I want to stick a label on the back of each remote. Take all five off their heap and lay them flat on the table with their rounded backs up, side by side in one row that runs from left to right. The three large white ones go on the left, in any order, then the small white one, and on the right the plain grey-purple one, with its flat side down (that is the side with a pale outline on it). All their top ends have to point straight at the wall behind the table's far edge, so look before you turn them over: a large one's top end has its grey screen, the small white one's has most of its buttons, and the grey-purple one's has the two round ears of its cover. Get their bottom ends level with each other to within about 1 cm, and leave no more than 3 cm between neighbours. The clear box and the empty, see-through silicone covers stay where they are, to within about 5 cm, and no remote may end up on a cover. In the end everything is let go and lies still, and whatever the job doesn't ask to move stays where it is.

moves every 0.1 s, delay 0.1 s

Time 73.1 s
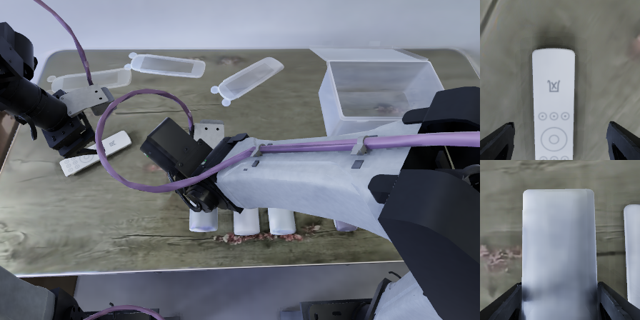C561 R484631316488585551599511506052 L426625330524596514558498418066

R513520497498501488490 L492508498498502502500
R513520496498501489490 L493508497497501502500
R513518496498501490490 L494507497
R514515496498501491490 L496505496
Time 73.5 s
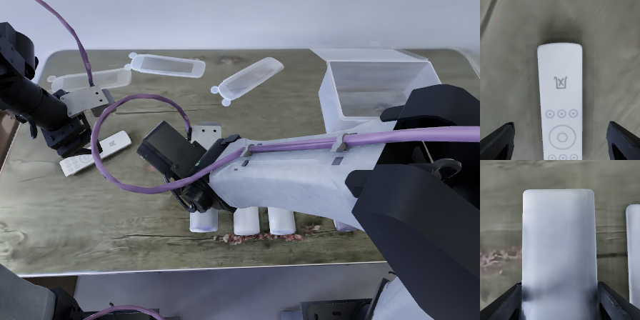C561 R484633317490585551599508507052 L425626330521597514556500417066

R514514496498501492490 L497504495
R514515495498502492490 L498504495497499498500
R514515496498502492490 L498504495497498498500
R512513496498502493490 L499504495498498498500
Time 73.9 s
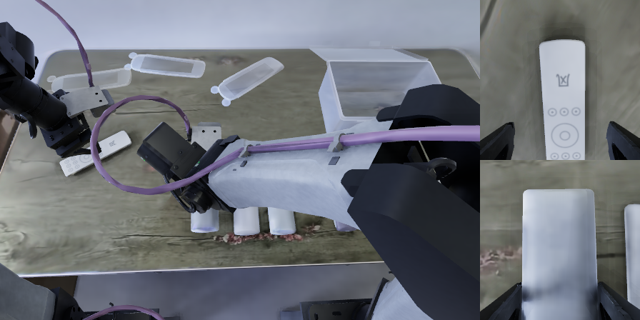C561 R485634316493586551600505506052 L424627330521597513556500417066

R509509496498501495490 L500502495
R505503498 L502501496
R503501499 L503501496
L503501496
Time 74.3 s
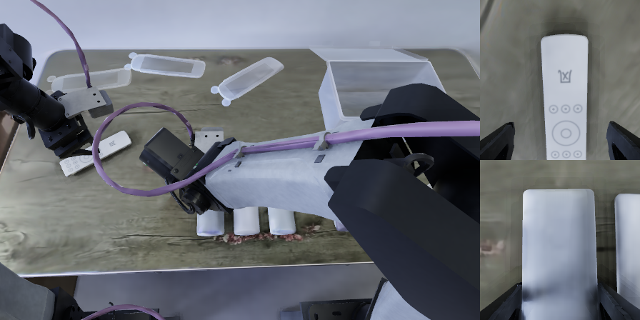C561 R487636315497587549600500506052 L424627330521597513556499417066

L503501497
L502501497
L502501498
L501500498
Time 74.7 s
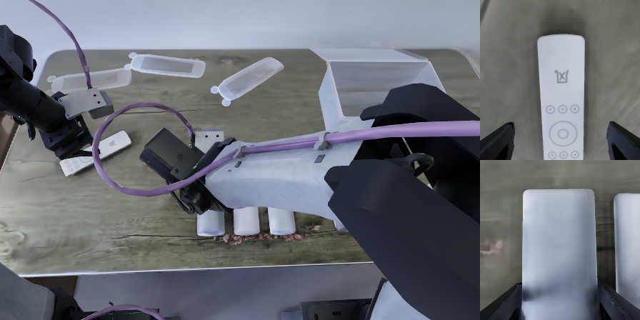C561 R487636315497587549600500506052 L424627329522597512556498417066

L501500499
hold
hold
L499498501
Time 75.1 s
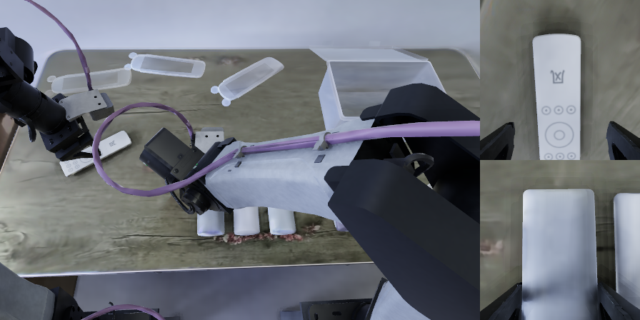C561 R488637315497587549600500506052 L424628329522597512557497418066

L499498501
L499498501
L500498501
L500498501
L500498501
L500499501
hold
R499501500 L501505502
R499503500 L502511504
R499504501500500499490 L503518505500500499500
R499506501 L504523506
R499507502 L505526506
R499507502 L505528504
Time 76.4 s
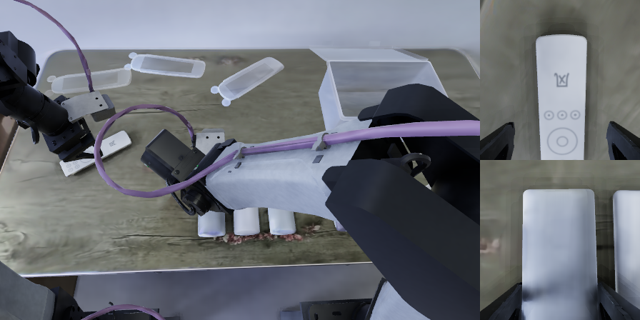C561 R488638315498587549600500506052 L424632330523597512558497418066

R499506502 L506523504
R499505503 L506520505
R499505502 L505515505
R500505502 L504513504
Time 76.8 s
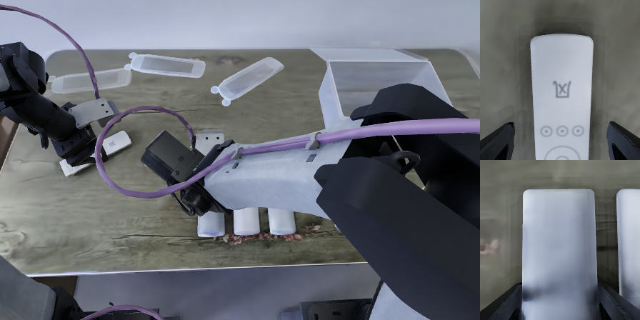C561 R487638315497587549600500506052 L425635330523597513558497418066

R500504502 L504511502
R500503502 L504510501
R500503502 L505510500
R500503502 L505510499
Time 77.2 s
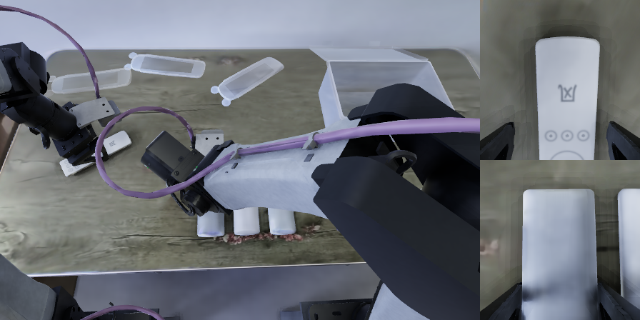C561 R487639316497587549600500506052 L425636331522597513558498418066

R500502502 L504509499
L502505500
R500501501500500499514 L500501501500500499462
R500501501500500499513 L500500501500500499462
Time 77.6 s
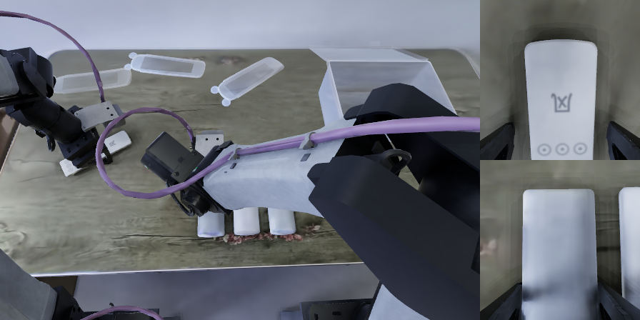C561 R487639316498587549600500506053 L426638331523597512557496418048

R500501501500500499510 L500499501500500499481
L499499501500500500487
L499499501500500500487
L499499501500500500487
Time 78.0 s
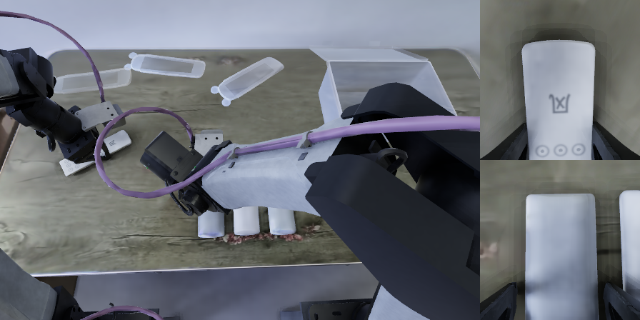C561 R487639316498587550600499505063 L426638331523597512557496418042

R501497498
R501493498
R501483498498501502500 L500496501
R501473499497501504500 L500493501
R501463499494502510500 L500486501504502498490
R500455500492503517500 L500479500506504496490
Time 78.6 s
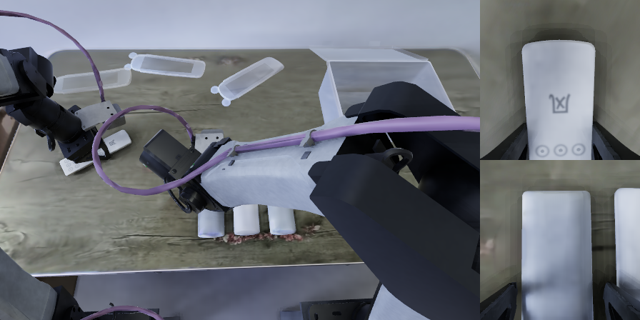C561 R488636315499588547600499505063 L426638331524596511557495418042

R501457500489504521517 L506471500512507493490
R502464497487504523517 L508464499517509491490
R502471494485504524509 L519459497522510489490
R502474491484503524500 L528461496525510489490
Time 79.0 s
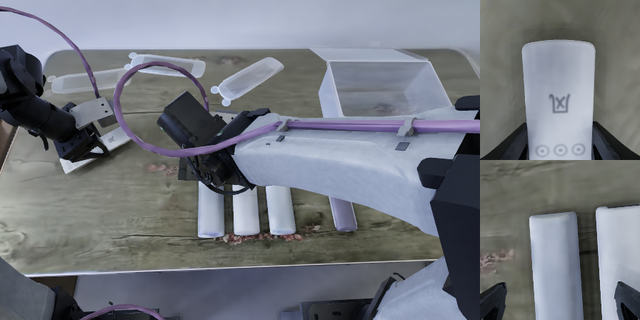C561 R491625319482590539598521496080 L430631329535591521551500414042

R503476489483503524500 L537464495527510488490
R504477487483502524500 L540465497529509488490
R502483486487501519500 L528471503524507492490
R501482486487501519500 L530470505524507492490
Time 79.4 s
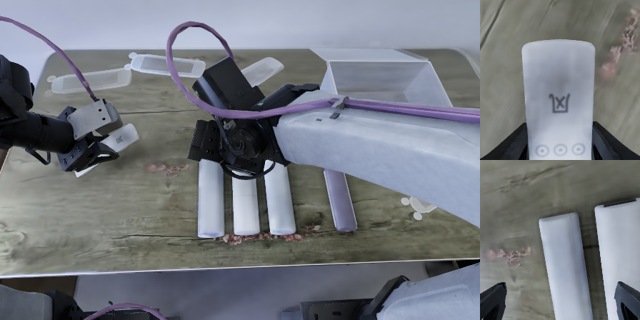C561 R494620319467590529592538487080 L440624324548581535547510412042

R501480486487501520500 L532468506526507492490
R500482487489500518500 L527473503522506493490
R503479489489501519500 L530469502523506492490
R502478488488501521500 L532466503526505490490
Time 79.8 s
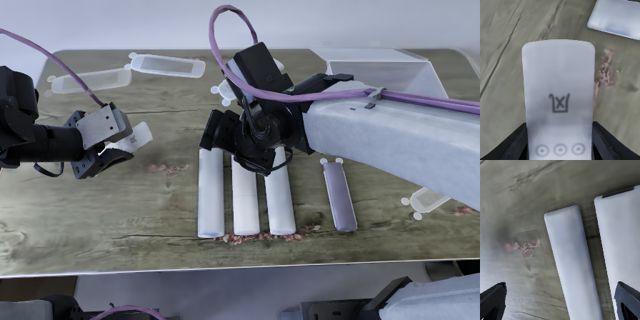C561 R496616319454586522584550480080 L448619323556570545543522413042

R500481488490500518500 L527472501522504492490
R501478488489501519500 L530468501523505491490
R500476487488501521500 L531464504525506490490
R499478487490500518500 L526469502521505492490
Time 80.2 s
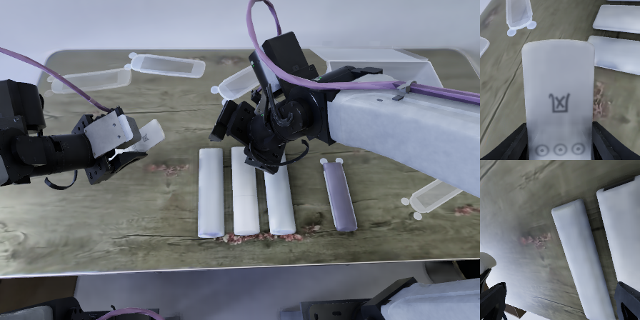C561 R497613319444581517576558473080 L456615321563558552542531415042

R501476488489501519500 L529466501522508491490
R501474487488501521500 L530463501524510490490
R499477487490500518500 L525469500520509493490
R501474488490501520500 L528466498520512492490
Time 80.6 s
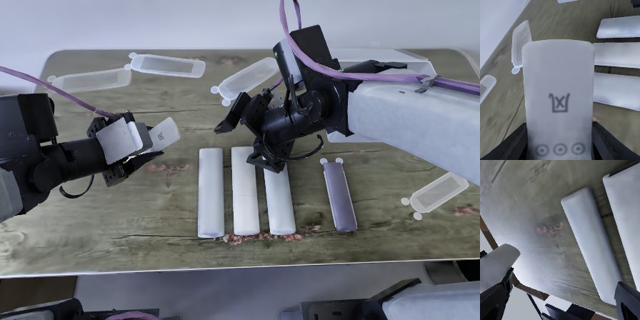C561 R500609320433574512566566463080 L465610319573544553538538416042

R501472487489500522500 L531463498521514491490
R503469487487501526500 L538461493523518490490
R505468488486502527500 L541461489523520489490
R503466487485501528500 L540461490524520488490
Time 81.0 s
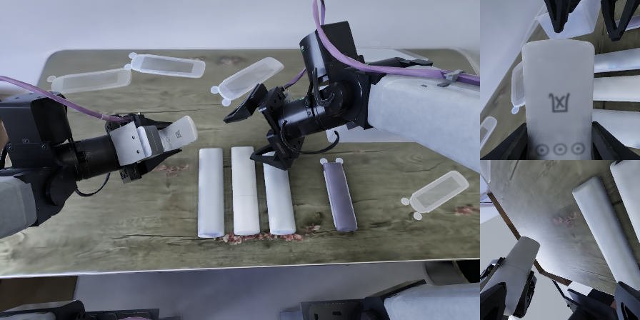C561 R503605320420560509549572450080 L477602317586527544528549417042

R501464487486501528500 L539462489523520488490
R498469487490499522500 L526469492519513491490
R499472487491499521500 L523468492519512491490
R499472489492499520500 L521469493519511492490
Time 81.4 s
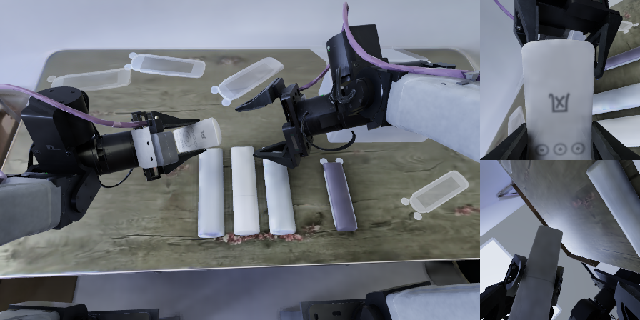C561 R504600319411546506534573441080 L487596315594513532520557420042

R501473490493500520500 L523472492517511492490
R500476491495499516500 L516476493514508494490
R499477490496499514500 L513475494514506495490
R499477491497498514500 L511476496514505495490
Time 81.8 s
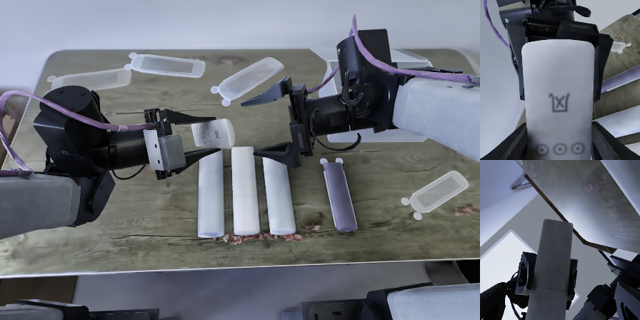C561 R505597319407537506525572435080 L492593313597505523515561423042

R500478491498499513500 L512478496513505495490
R501479491498499512500 L510480498512504495490
R500479491499498512500 L508478499512502496490
R500479491500498511500 L507479499511501496490
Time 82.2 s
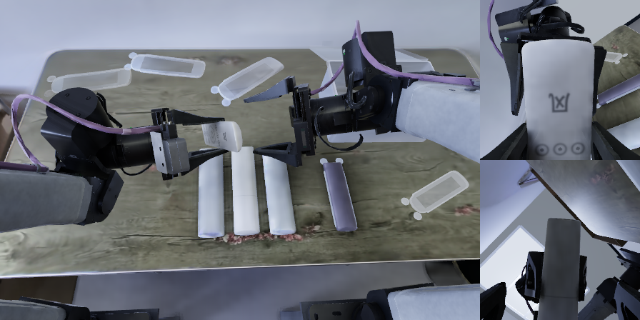C561 R506596319406532506520570432080 L495591311598502518513564424042

R500480491500498511500 L507479499511502496490
R500481490499498510500 L507481500510502496490
R500481490500498510500 L506483500509501496490
R500482490501498509500 L504484500509500497490
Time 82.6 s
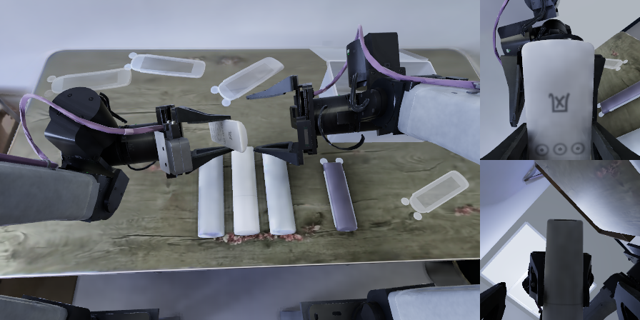C561 R506594319404528506516570430080 L497589311599499514511566426042

R499483490502497508500 L502486501508499498490
R499484491502497507500 L500487502507498498490
R499484491502497506500 L500487502506498498490
R499485491502497506500 L500488502506498498490
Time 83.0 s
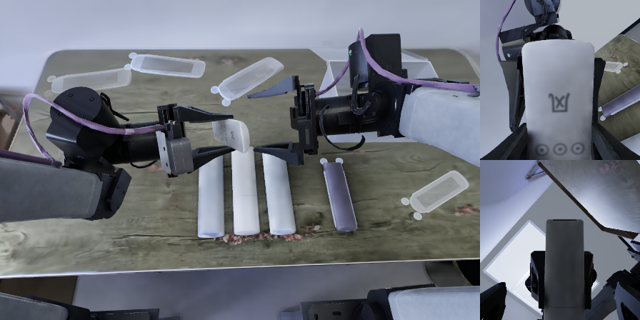C561 R506593319404526506514570430080 L498588311599498513511568427042

R499487492502498505500 L500489502505498498490
R500492494501498504500 L500491501504498499490
R500497497 L500494501503498499490
L500495501
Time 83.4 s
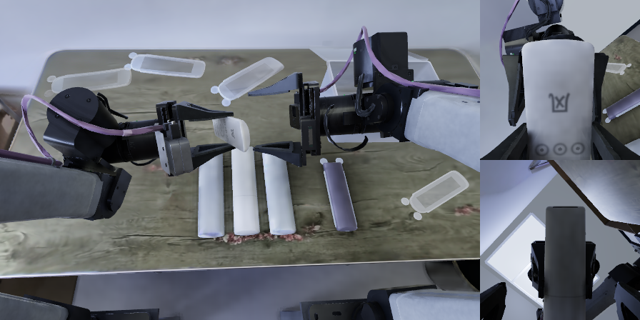C561 R506590317402521505512572431080 L498586311599496513512570430042

L500497501
hold
R500502501
R500502501
